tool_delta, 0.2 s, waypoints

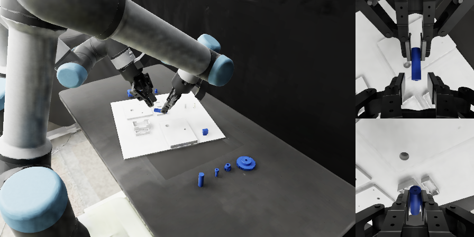R -43 543 843, -49 87 11, -23 0 -97, 13. L -98 518 856, 49 86 -12, -24 1 -97, 28. Camera 660, 0 57 82, 100 0 0

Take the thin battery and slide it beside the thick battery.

R500500500500500500487 L500500507500500500501
